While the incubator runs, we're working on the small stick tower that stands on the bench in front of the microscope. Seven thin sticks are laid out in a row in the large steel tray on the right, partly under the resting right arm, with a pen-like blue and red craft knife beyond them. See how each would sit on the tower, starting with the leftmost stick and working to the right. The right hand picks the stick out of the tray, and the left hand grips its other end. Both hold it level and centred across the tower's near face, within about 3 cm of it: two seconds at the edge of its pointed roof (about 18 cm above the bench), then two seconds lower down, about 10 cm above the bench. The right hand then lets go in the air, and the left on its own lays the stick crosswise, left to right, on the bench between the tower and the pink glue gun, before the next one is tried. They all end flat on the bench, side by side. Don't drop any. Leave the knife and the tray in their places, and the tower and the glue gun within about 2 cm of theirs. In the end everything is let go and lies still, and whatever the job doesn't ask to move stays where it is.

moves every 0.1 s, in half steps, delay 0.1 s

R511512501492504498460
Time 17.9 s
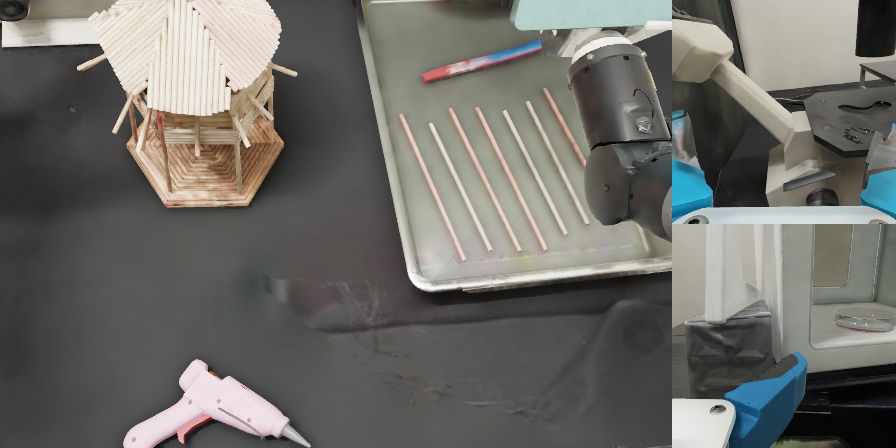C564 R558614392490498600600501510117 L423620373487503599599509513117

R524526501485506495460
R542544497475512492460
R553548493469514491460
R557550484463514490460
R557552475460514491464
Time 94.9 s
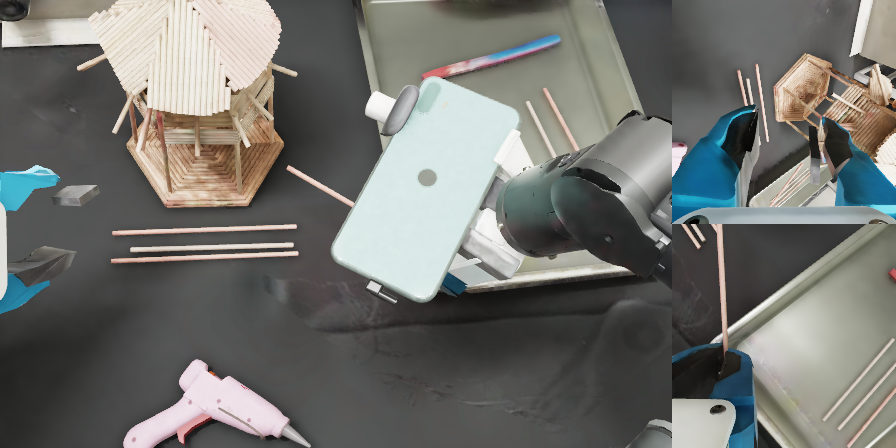C564 R540654315490594533544475586003 L464637312528576558495440580028

R441458510531468487498 L500464518513498502500
R438450520533468488498 L503464517513498502500
R436440528536472487498 L503462517513500502500
R439436532537474485498 L503462517513500502500
R460450527528486489498 L500472513511500501500
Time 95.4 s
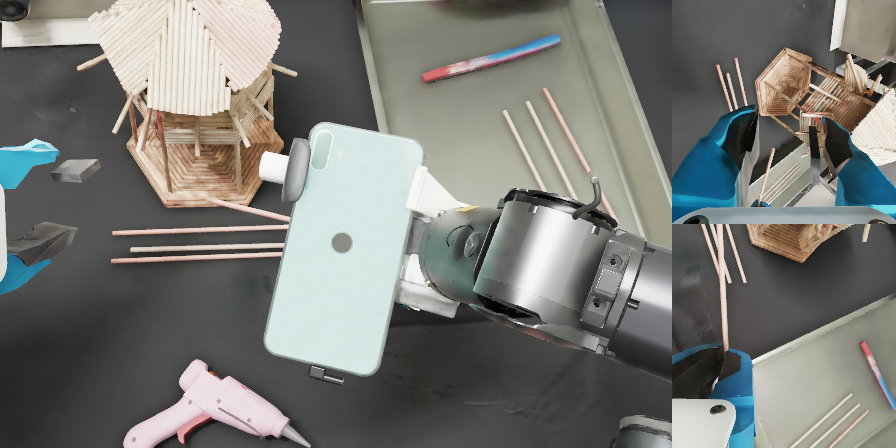C564 R527647316488587548516454587003 L465631315527572563495435576028

R460448527528488494498 L501474512511498501500
R453442526530488495498 L501474512511498501500
R452442525528488494498 L503472513509498500500
R444438526529488497498 L503472513508500502500
R440436525530488499498 L501472512510500503500
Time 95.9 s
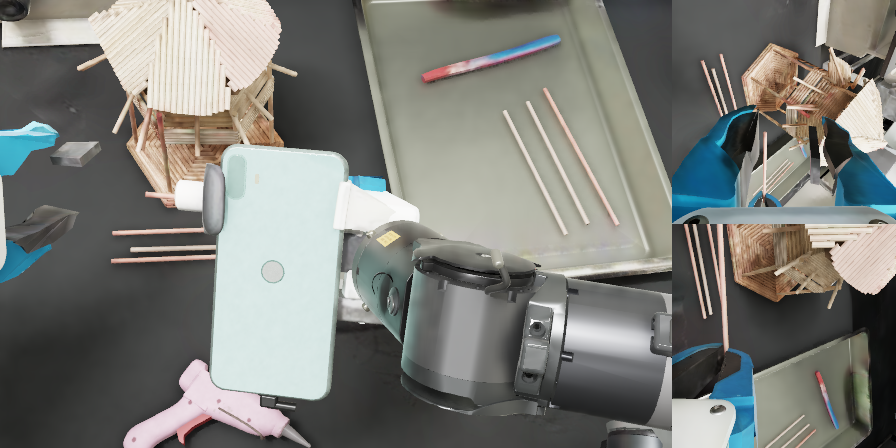C564 R516639319485578561502438579003 L466627316527569567495432573028

R434432527531488500498 L502474510511498501500
R449440543524492501498 L505486521506498501500
R464452553517496502498 L508496533
R483464547511500501498 L505502530
R491474531508500502498 L507510535
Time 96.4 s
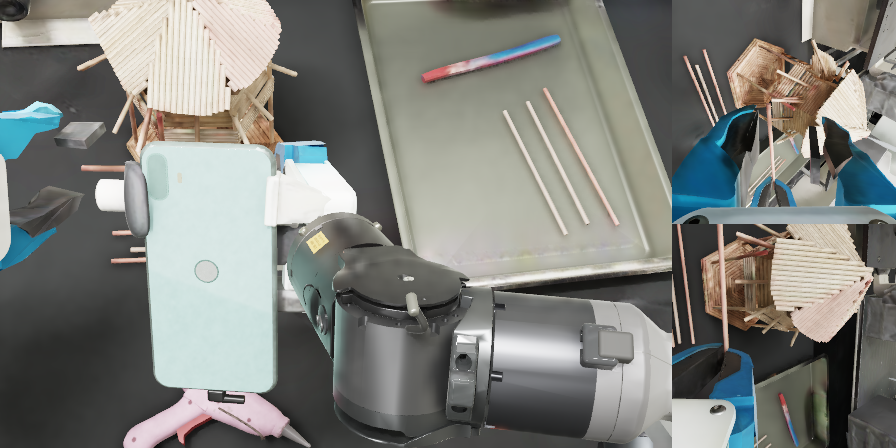C564 R505632324481569570496429570003 L467623318527566570496428570028

R493478519505500503498 L510516537
R495480513505500503498 L509516531
R495480513505500503498 L506518528
R495480513505500503498 L505520525
R495480513505500503498 L506520523
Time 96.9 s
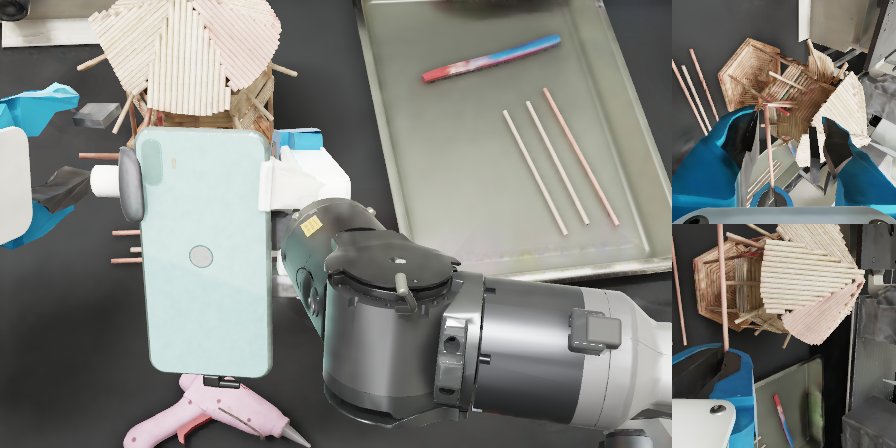C564 R504631326481569570496428569003 L469625323527566570495428570028

R497484510 L505524521
R499488506 L503522515
R498494504 L503522515
R499496502 L503522515500500500500
L503522515
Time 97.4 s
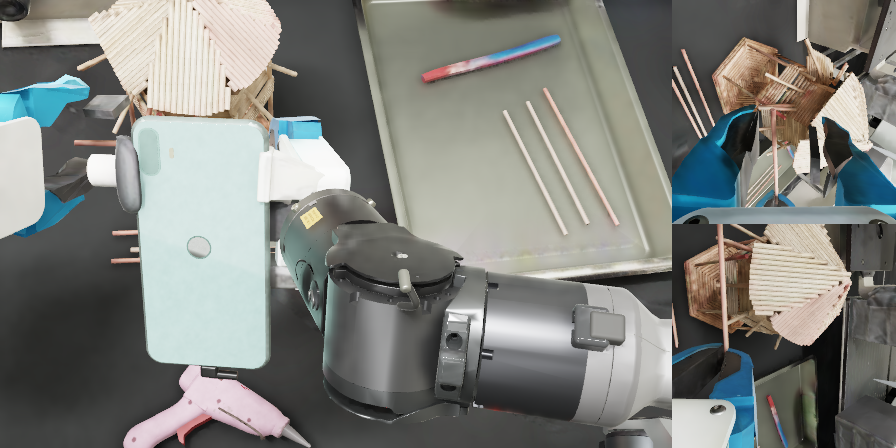C564 R504629327481567572497427568003 L470626326527566570495428569028

L503518511
L503514508
L504512506499500502472
L504514505499500502472
L502512505499500502487
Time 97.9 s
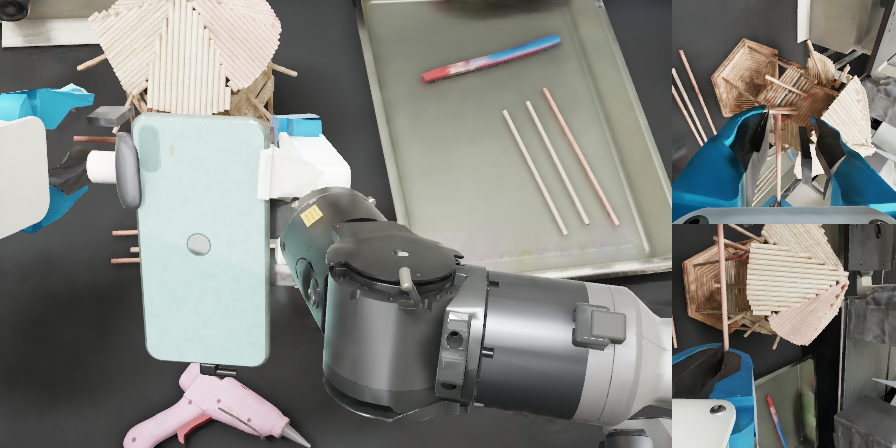C564 R504628328481567572497426567003 L470628327527566570495428570008

R500504496 L499504506
R500504496 L499504506
R500504496 L498504504
R498504495 L498502504
R498504495 L496502503
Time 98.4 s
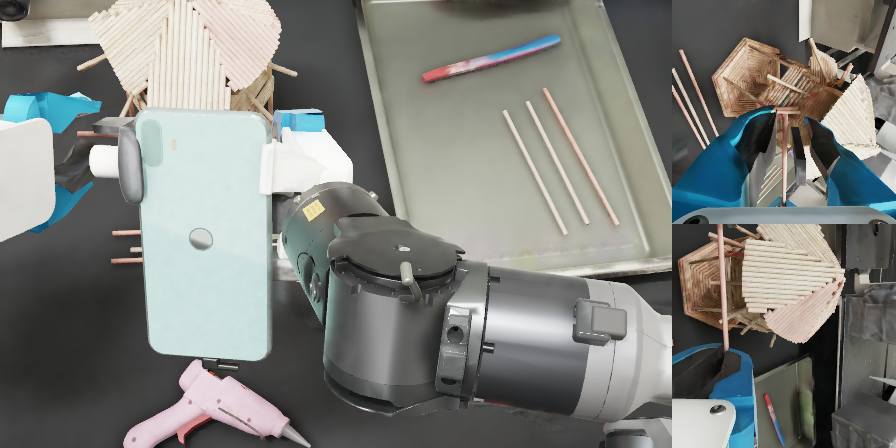C564 R504628328481566572497426567003 L471629327527566570496428570003

R498504495 L496502503
R498502495 L496500503
R497502496 L496500503
R497502496
R497502496
R497502496
R497500496
R497500496
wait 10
R498508499 L500508500
R497518496 L499516497
R497532496 L499530497
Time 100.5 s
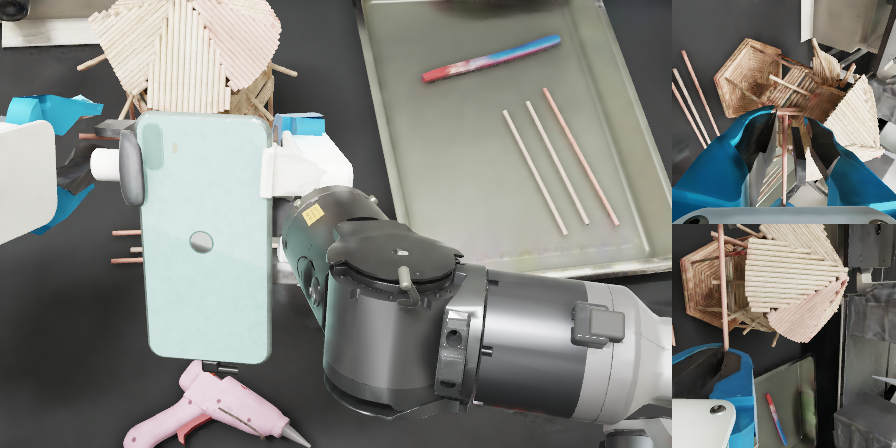C564 R505629328482567572497426568003 L471630327527567569496429570003

R495540497 L497536496
R494542499 L496536498
R495542502 L496534498
R496540503 L498534499
R496540503 L498532499
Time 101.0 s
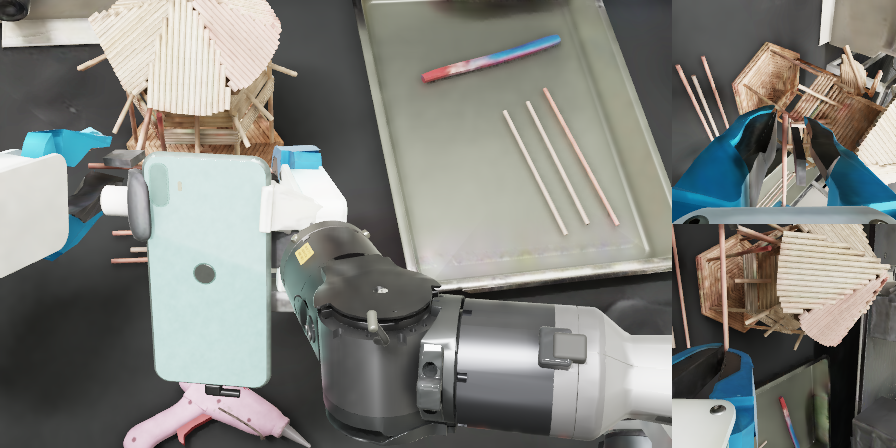C564 R505638326482568571497427568003 L471640326527568568496430571003

R496540503 L498532499
R495538504 L498530499
R496528507 L500518500
R498518517 L499508511
R499512524 L500502518
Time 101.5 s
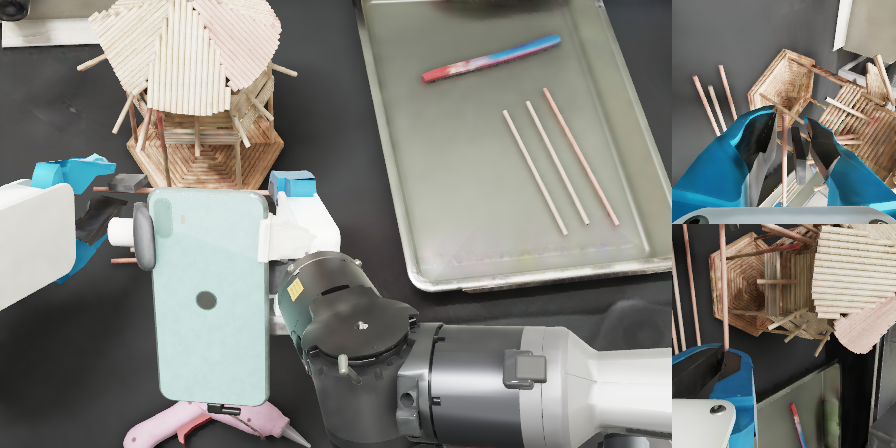C564 R505645325481567572497427568003 L471647325526568569496430571003

R499510529 L500500522
R496508529 L500498522
R496506525 L498496517
R498506526 L500494518
R497504528 L499494520
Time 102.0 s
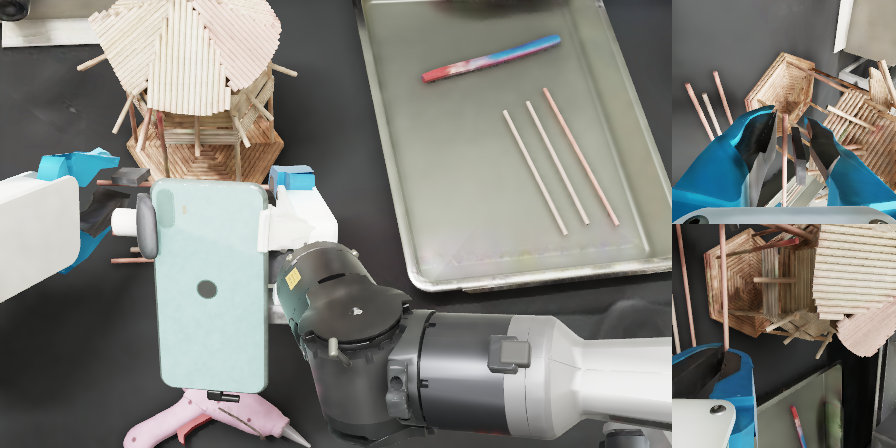C564 R504648327481567571497427568003 L471649328526568569496429571003

R497504528 L500494518
R500502522 L500490513
R500500518 L502488510
R499498515 L501486507
R499498515 L502486505
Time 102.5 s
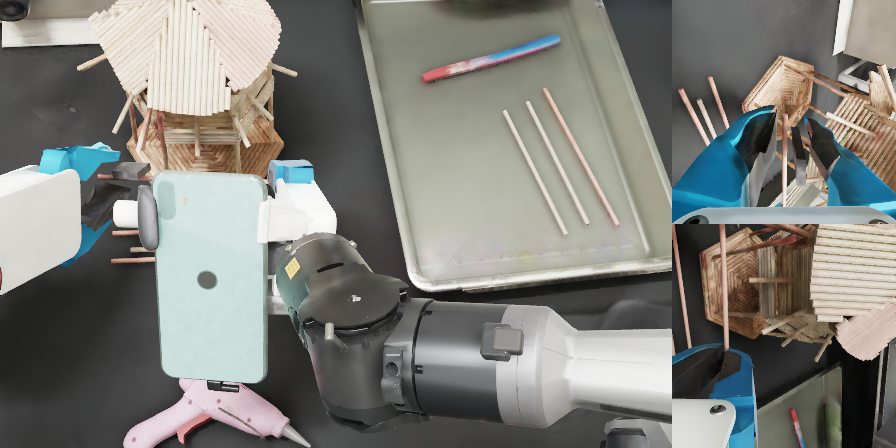C564 R504649329481568571497427568003 L471650329526568569496429571003

R499498515 L502486505
R503498513 L504488505
R503500511 L505492503
R505502507 L504494500
R504504505 L505494498
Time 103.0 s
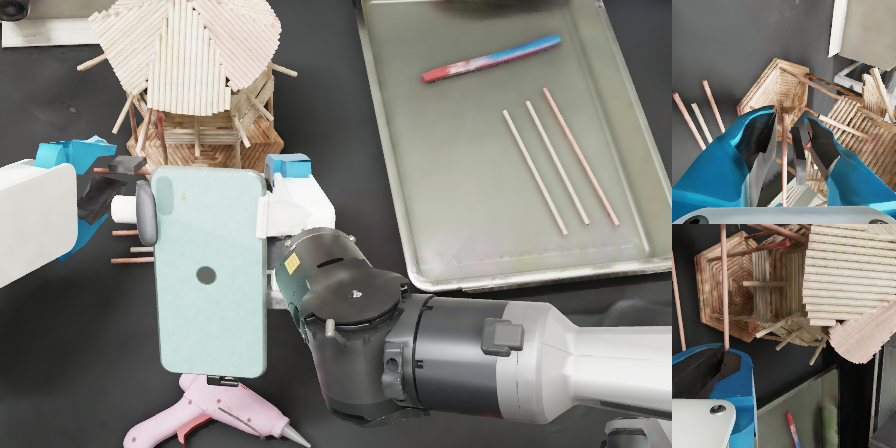C564 R503648330480567572497426567003 L470649330526567570496428570003

R504504502 L505496498
R504504502 L505496498
R504504502 L505496498
R504504502 L505498498
R504504502 L505498498
R504502502 L504498497
R504502500 L504498497
R504502500 L504498497
R503502499 L504498497
L504498497
L504498497
L504498497
L504498497
L503498499
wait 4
R500502500500500500514
R500502500500500500514
R500500500500500500509
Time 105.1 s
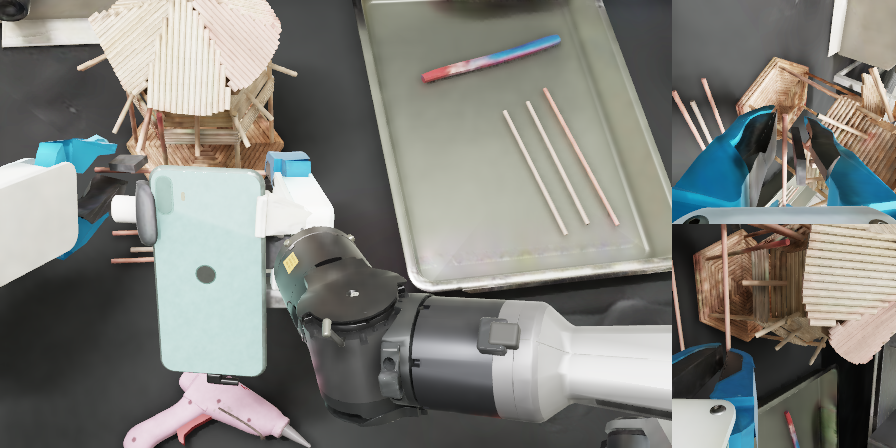C564 R504648331481567572496426567011 L470649331527567570496429570003

R500496500 L496506498
R500494500 L490506502
R500494500 L490506502
R513480484 L490506502
R527466469 L490506502
R554464469496502503500 L495514493495500502498
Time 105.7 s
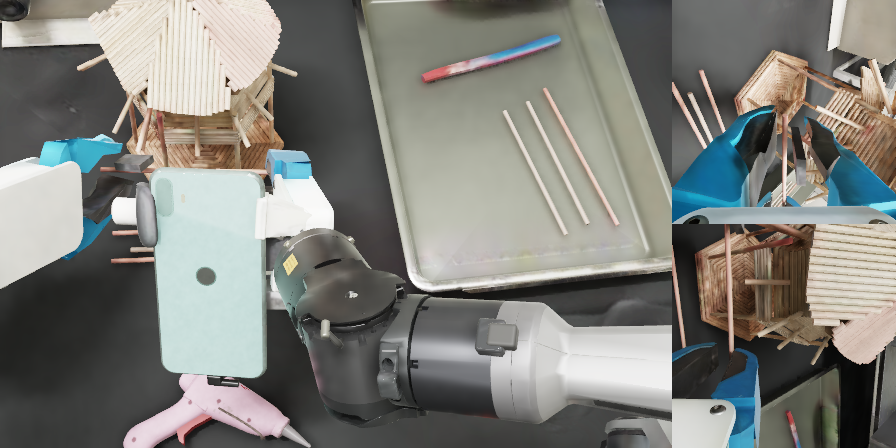C564 R504648330480567572497426568015 L472648330528566570495429570003

R579470477495508502500 L501520480490502502498
R590476487496510500500 L506528470486504502498
R589488501489522503500 L511544447473506500498
R587498511481530506500 L513556426463506502498
R563500512486524506500 L510548436468506502498
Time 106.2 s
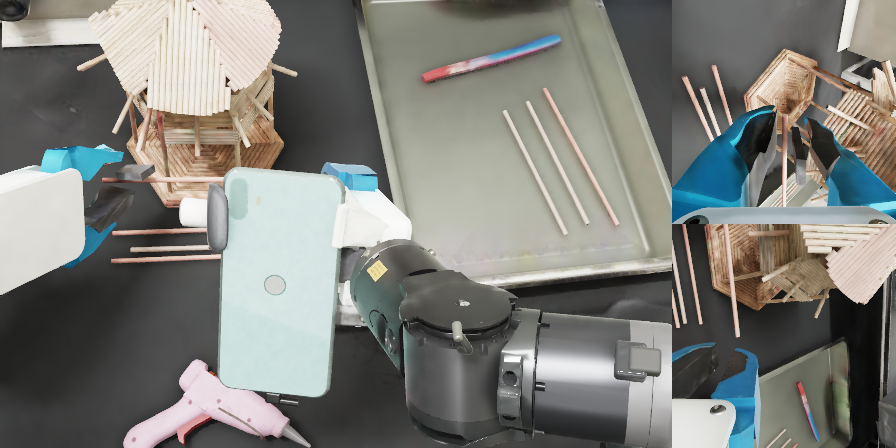C564 R517644325483571569504431572015 L472650327528570565493434574003

R552498513484524510500 L502554429464504504498
R546494515481528515500 L499556423459502506498
R536492514487522512500 L497548436466502505498
R531490514486524515500 L497556445460502509498
R537490516484528519500 L498568452453500509498
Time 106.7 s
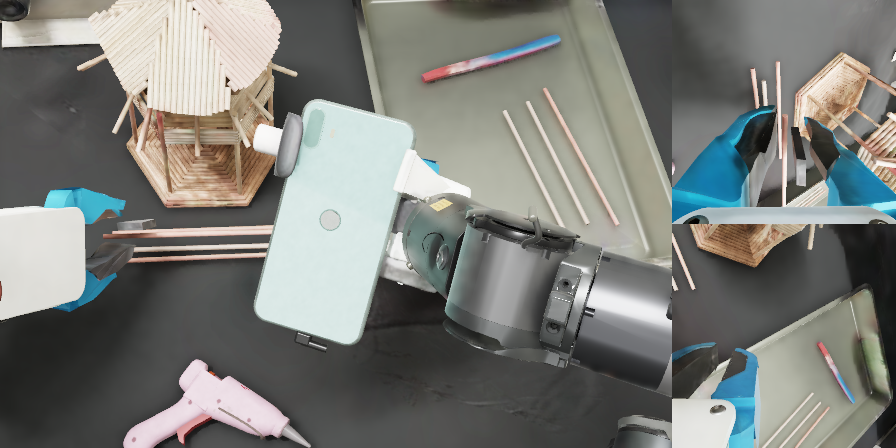C564 R529646327492579561522442578015 L473656317527582550492450586003

R546490519480534521500 L498574461456500511498
R551490519479536523500 L498578465463502510498
R554492518479534523500 L497566471476504508498
R557492516479534523500 L498554474484506505498
R563494514479534523500 L497542479489506503498
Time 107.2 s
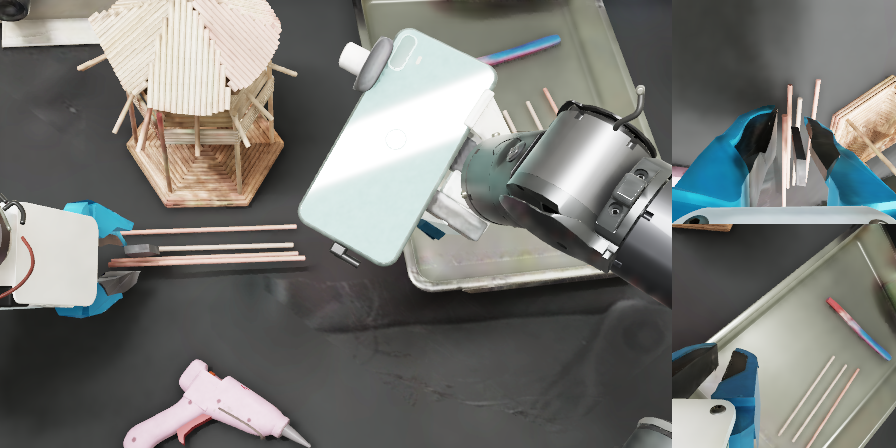C564 R540648330496587548549460577015 L472666314523591534491467594003

R566496511481534524500 L497540480491506504498
R571500507479534523500 L497536479491506504498
R570504504479534523500 L497532479491506504498
R567512505479532523500 L498528477491506504514
R565522504477532522500 L498528477491508504508
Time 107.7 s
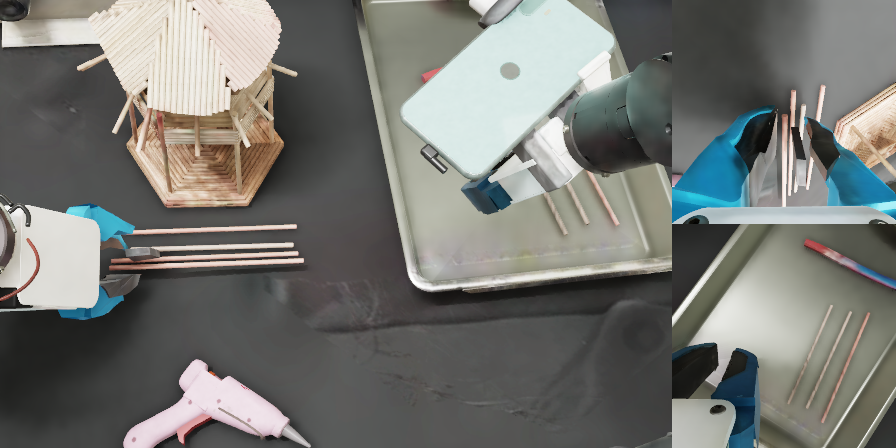C564 R555649332492593536573481565015 L472668314523591534490468594005

R563528503477532524500 L498528477491508504500
R564532501477532524500 L498528477491508504500
R563532500478532525500 L498508481494506504500
R562532498480532526500 L500488487496504503500
R548522498484526523500 L494456490503504499500
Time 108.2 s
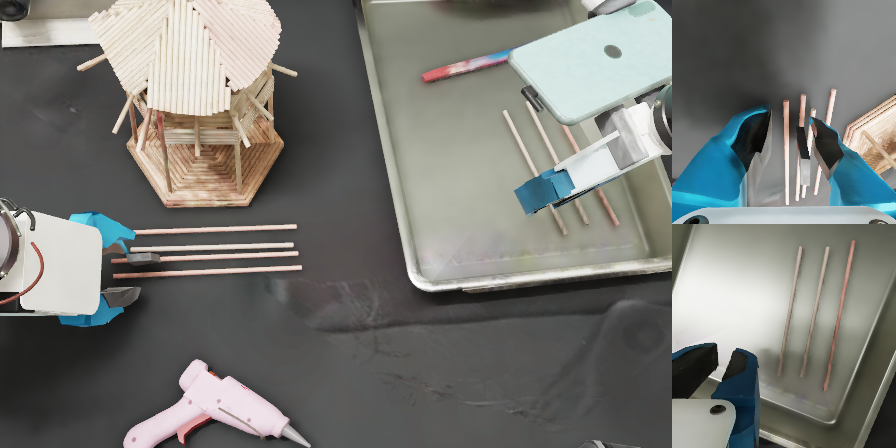C564 R569657332484596523589504546015 L472670312522592531492470595010

R535514498490522520500 L487426495508502497500
R517504497494512512500 L485434499508502497500
R505498498496506507500 L479430498514502494518
R498496499 L475430496519502494518
R498494499 L478438495519502494509
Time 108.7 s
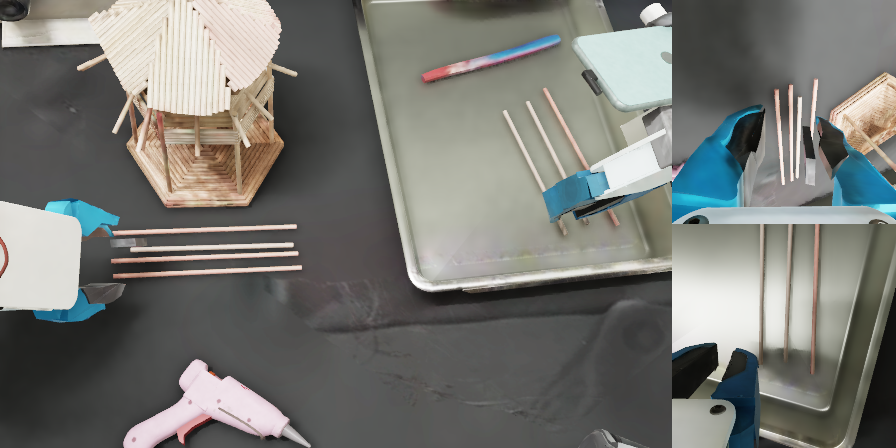C564 R575660332478595520593515534015 L469660312524590536494465593023

R498494499 L481446493518502496500
R498494499 L483452489515502497500
R497494501 L486458488515502497500
L488464487513502497500
L493470487511502497500
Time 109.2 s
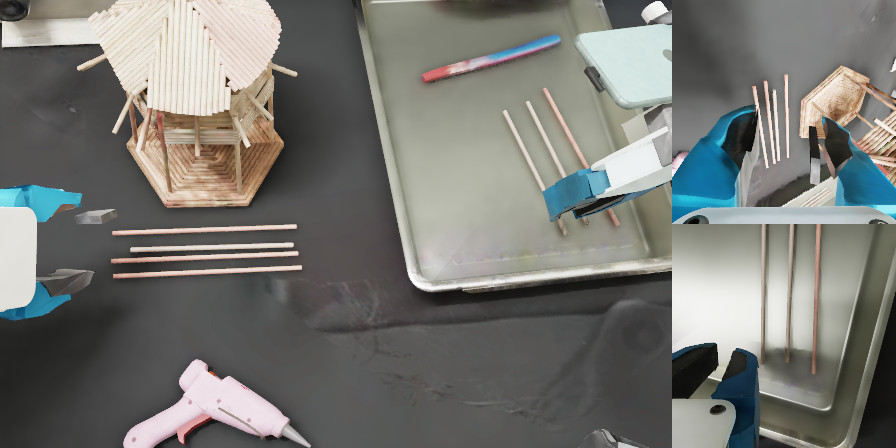C564 R575659332477595520593515534015 L465649312526584547494453588028

L497480489506502496500
L498482490505502498500
L498482490505500498500
L497480489507500499500
L497480489507500499500
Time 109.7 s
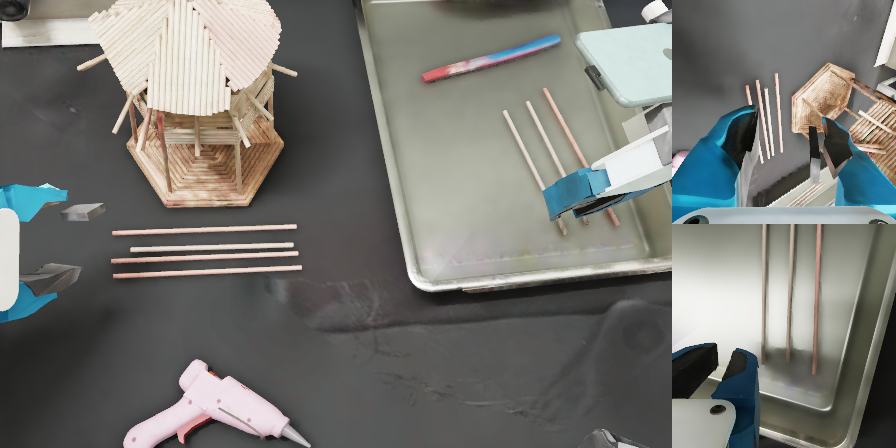C564 R575659332477595520593516534015 L464646312527581552495447585028

L497480489507502499500
L498486490
L502492492
L505494491
L504496493
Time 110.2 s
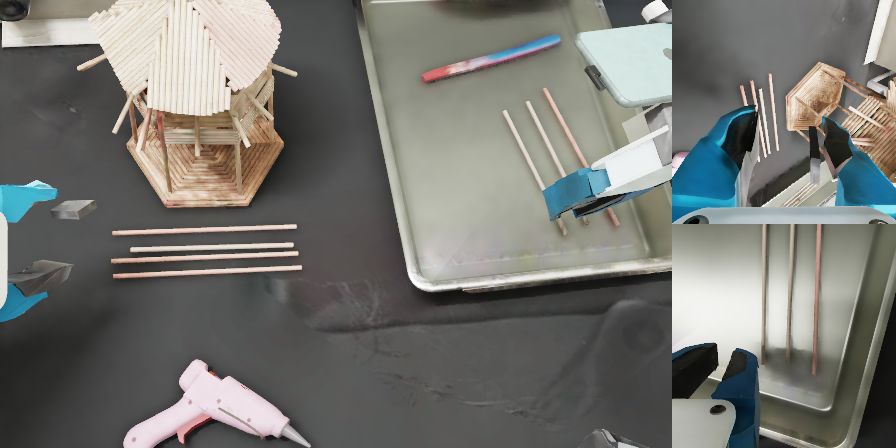C564 R575659332477595520593516534015 L462643311527579555496444583028

L504496493
L504496493
L504496493
L502498496
hold
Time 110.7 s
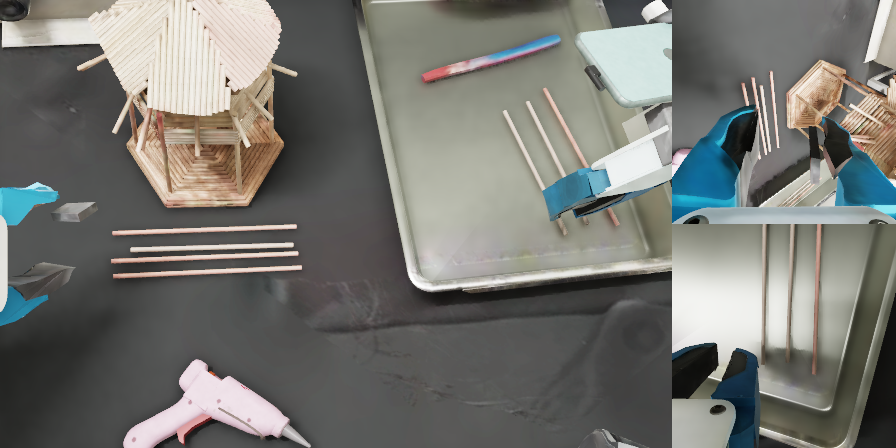C564 R575659332477595520593516534015 L463643310527579555495444583028

hold
hold
R508510506496498498500
R517520511490498497500
R523534516483498494500
R529542515480496490500
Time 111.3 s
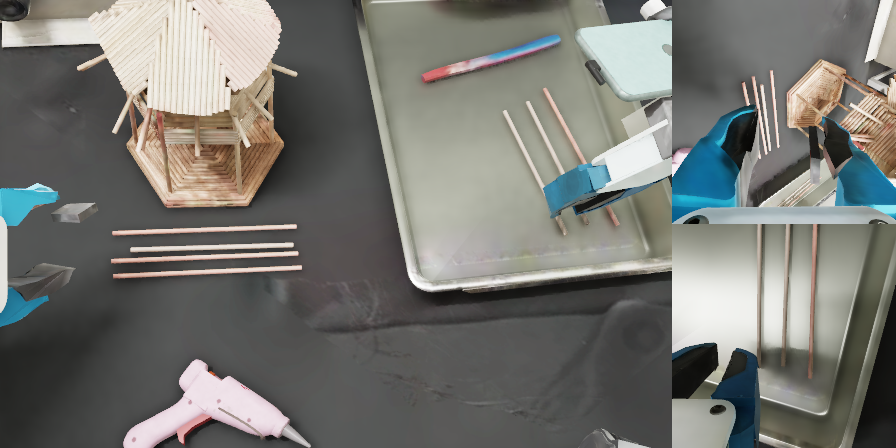C564 R576661334477596517593517533015 L463643310528579555495444583028

R521532508484498492500
R513530500489498495500
R506530496493498496500
R505524496496498495500
R505524498
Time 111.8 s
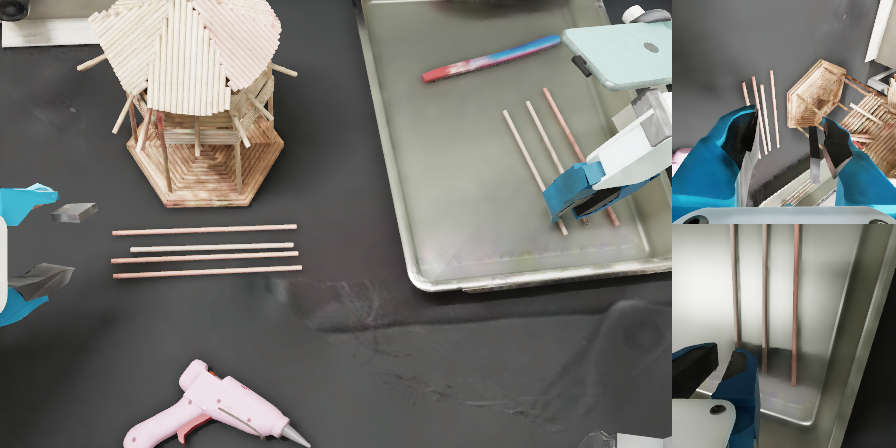C564 R578667336479598507593517533015 L463643310528579555495444583028

R505524498
R505522498
R505522496
R504522497
R504520497
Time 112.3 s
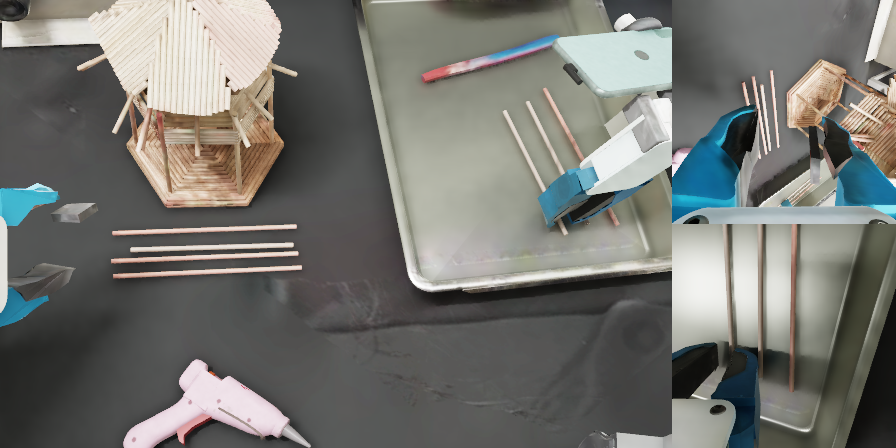C564 R578670336480598507593517533015 L463643310528579555495444583028

R504522497
R504524497
R504520497
R504520497501498498490
R504520497501498498490
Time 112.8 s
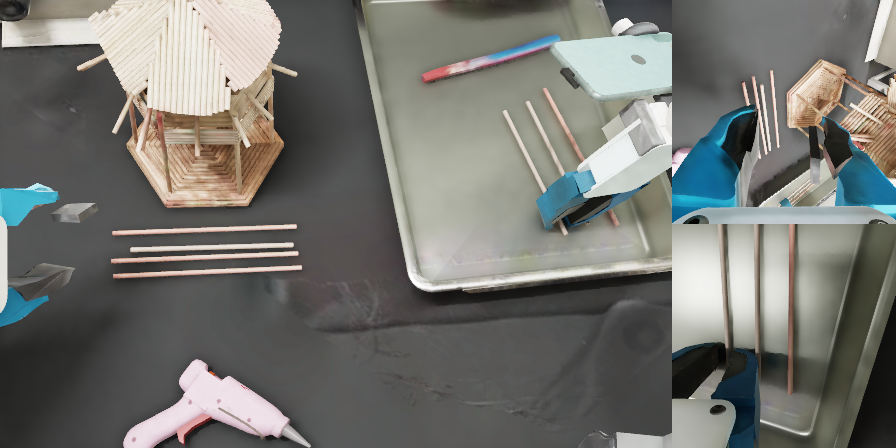C564 R579672336480598507593516532012 L463643310528579555495444583028

R503518495
R501516494
R501516494
R501516494
R501516494
R503516495
R501516494
R501516494
R503516495
R503516495
R501516494
R501516494
R503516495
R503516495
R501516494
R502490492500500500500
R502464492504500502500
R494438490513498505500
R489414490524496506500
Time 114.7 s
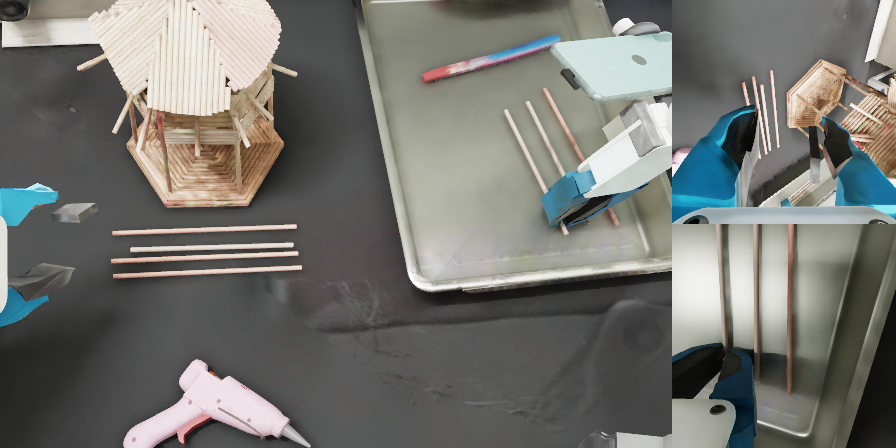C564 R579671336480598508593516533003 L463643310528579555495444583028

R487416491527496505500
R463434485521484497500
R440450481515474488500
R446468482509476487500
R444474478508474484496
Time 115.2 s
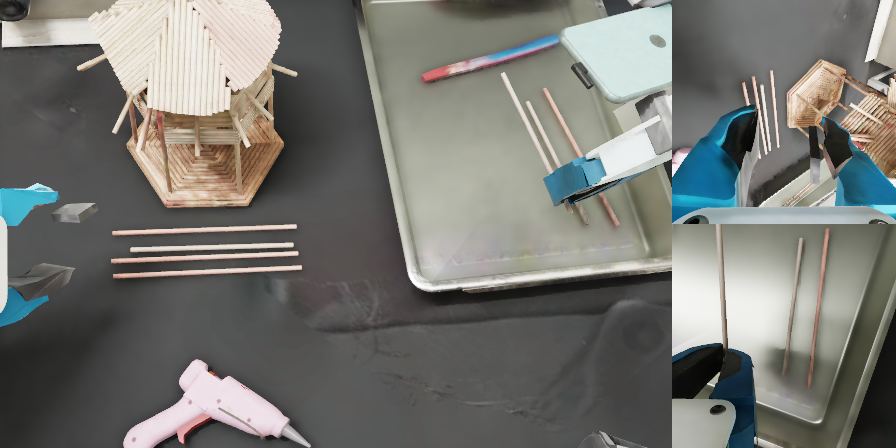C564 R572657335480595522589509544003 L463643310528579555495444583028

R442478477508470479500
R430478474512464477500
R428480474514462476498
R429484473518464478498 L501494503
R430486475522464480498 L502488505503500499500
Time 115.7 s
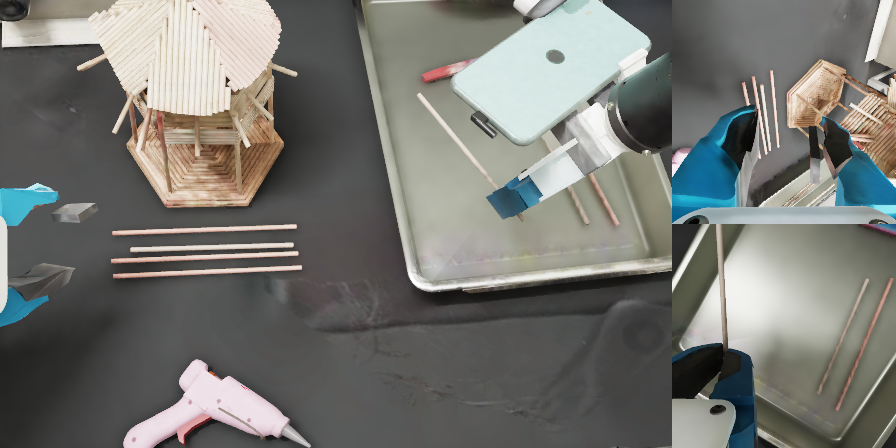C564 R557653329487597523575495566003 L463643310528579555495444583028

R430488474523464481498 L504478509506500501500
R430490474524462483498 L504468513511500501500
R457492487519476489498 L504470513509500500500
R456490489520476492498 L503466515511498501500
R449488485522470491498 L504462518513498502500
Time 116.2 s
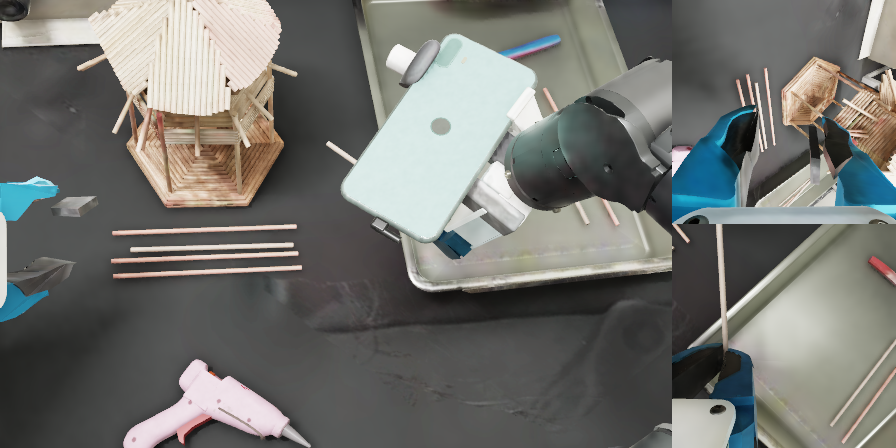C564 R543653322491595530554479582003 L463641311528578556495442582028

R437482483527464491498 L505456521513498502500
R434476489528462489498 L503454524514498503500
R434466498530464489498 L503452524514498503500
R435458505533464488498 L504452522517498502500
R432448515535468489498 L504452522517498502500
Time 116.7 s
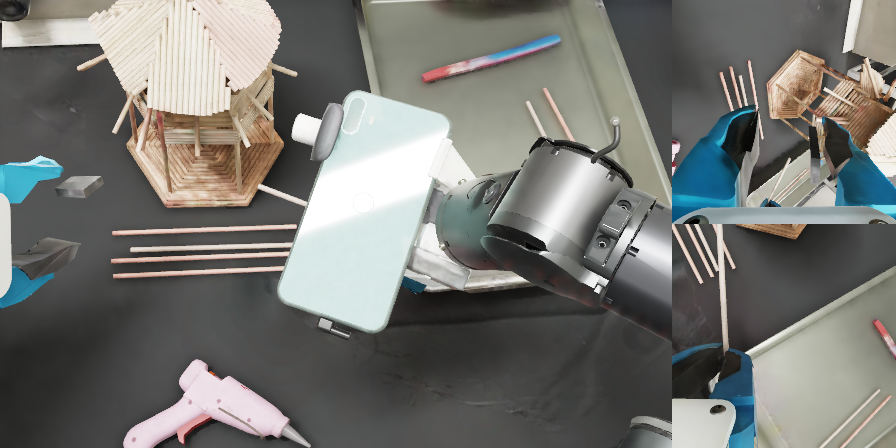C564 R530651317489590542528462588003 L465635313527575561496438578028

R432440519536472487498 L503452521515500501500
R454452519526482489498 L502460519513500502500
R454448519527486491498 L503462517513500502500
R450444519529486492498 L504462513512498499500
R449442517528486494498 L503462515512498499500
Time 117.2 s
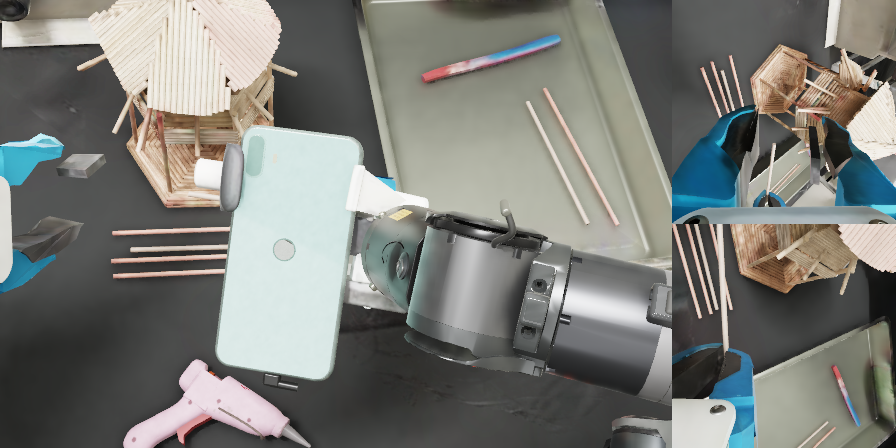C564 R518643319487582556508444583003 L466630315527571564496434575028

R442438517529486497498 L503460515513498500500
R439434518530486498498 L503460515513498502500
R434430520531486500498 L503458515513498502500
R455446518522492500498 L499464515511498501500
R471458535515496501498 L502478526509498500500
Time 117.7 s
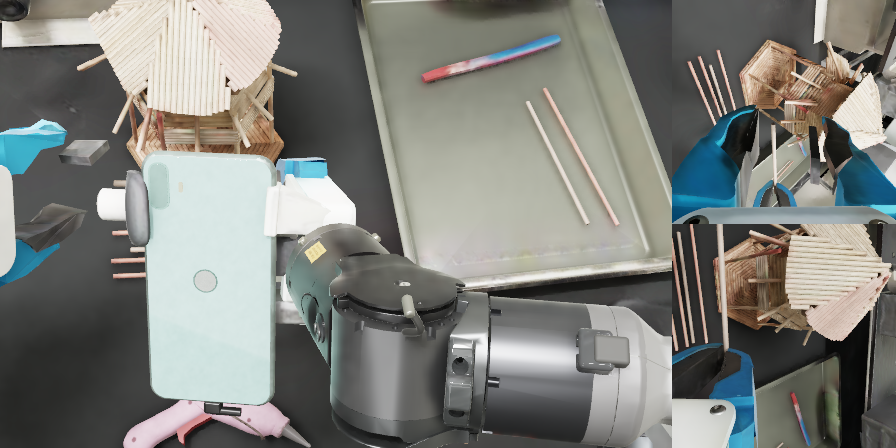C564 R504633321481571568497431572003 L467626316527569567496431572028

R480468548511498501498 L507488535507498499500
R487474543509498500498 L508492533507498499500
R489478530509498500498 L510498537
R489480517506498501498 L511508539
R492480512505498503498 L509510531
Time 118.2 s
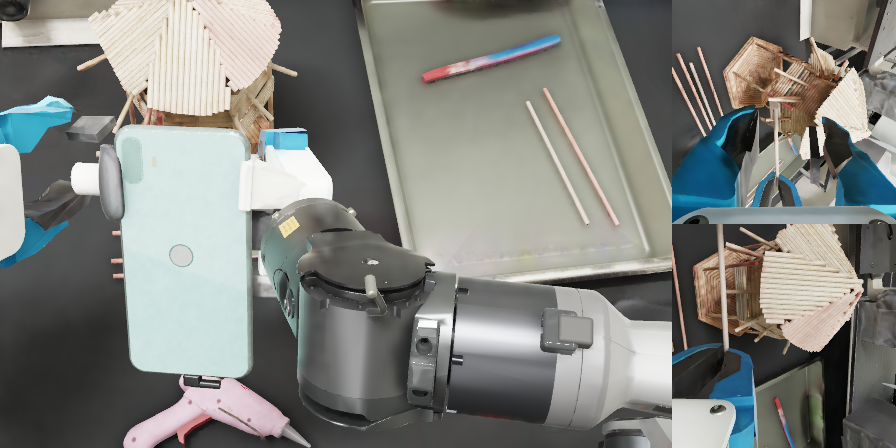C564 R502631326482569570497428569003 L469624320527566570495428569028

R495480511505498503498 L508512529
R495482511 L507514526
R495484509 L507512526
R496488507 L508512524
R498492504 L506508519
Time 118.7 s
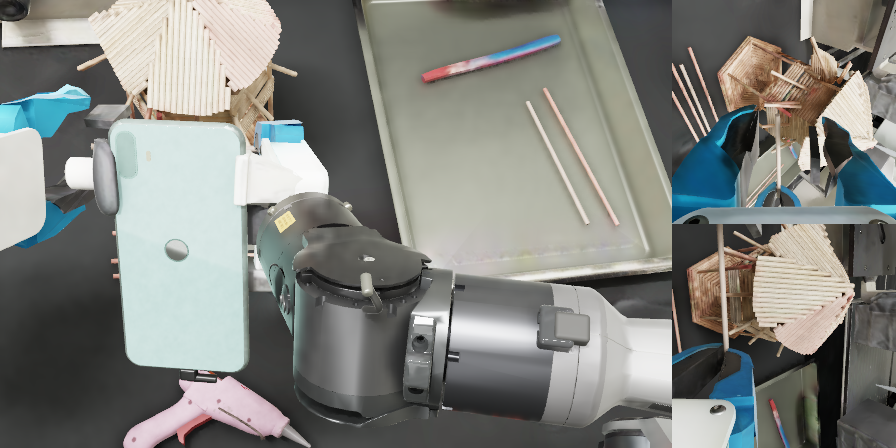C564 R501629327481567572497427568003 L471627324527566570495429570028

R499494502 L504508518
L505510521
L506510519
L503506515
L501502512
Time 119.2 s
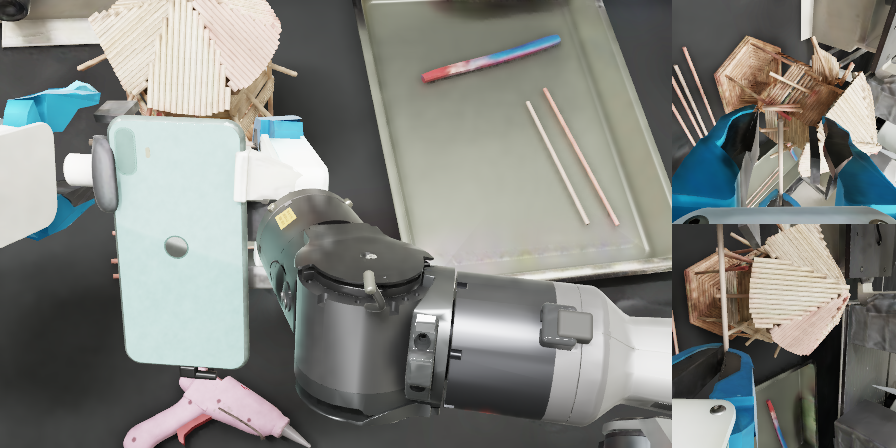C564 R501629327481567572497426568003 L471629326527567570495429570028

L502502510502500501472
L502502510502500501472
L502502510502500501487
R500504496 L500498509
R498504495 L499498506
